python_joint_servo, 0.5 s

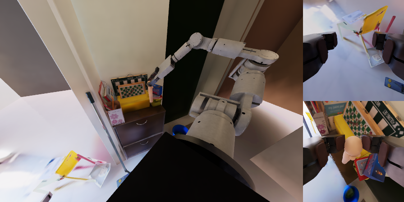R joints 87 20 103 89 -60 57 -36, 538 -571 353, 68 19 -71, 48 -84 24, 33. L joints -80 -89 106 -99 19 44 -27, 667 429 -233, 74 0 -67, 2 -100 2, 102. Torso joints 217. Base. Head -50 36. Camera 33 -46 670, 54 -61 -58, -75 -66 -1
right.servo_j([1.527, 0.347, 1.806, 1.547, -1.042, 0.996, -0.635])
right.gripper.move(0.033)
left.servo_j([-1.390, -1.557, 1.854, -1.734, 0.330, 0.766, -0.466])
left.gripper.move(0.102)
torso.move(0.217)
base.move(0.000, 0.000, 0.000)
head.move(-0.871, 0.628)

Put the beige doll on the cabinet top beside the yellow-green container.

right.servo_j([1.594, 0.229, 1.740, 1.579, -1.014, 0.985, -0.807])
